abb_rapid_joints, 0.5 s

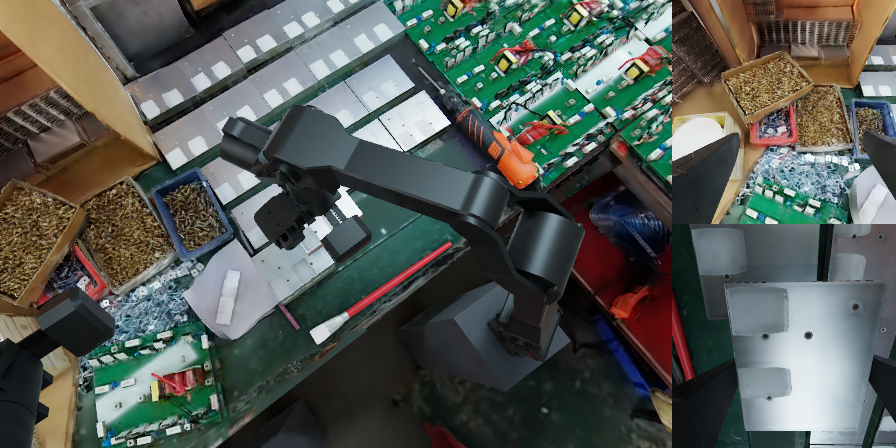R joints 29 112 96 -76 3 -64, 323 -93 107, -2 -6 -100, 100 4 -2, 81. L joints 1 71 73 -44 0 0, 355 267 272, 75 2 -66, 2 -100 -1, 86. Camera 145 -3 747, 22 -15 -96, -56 -83 0
T_ROB_R: MoveAbsJ [28.8,112.3,96.5,-76.3,2.5,-63.7], vmax, fine, tool0;
T_ROB_R: g_MoveTo 81.5;
T_ROB_L: MoveAbsJ [0.9,70.6,73.2,-43.9,-0.4,0.3], vmax, fine, tool0;
T_ROB_L: g_MoveTo 86.0;

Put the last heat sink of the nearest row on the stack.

T_ROB_R: MoveAbsJ [41.7,117.8,104.7,-80.4,3.2,-50.9], vmax, fine, tool0;
T_ROB_R: g_MoveTo 66.3;
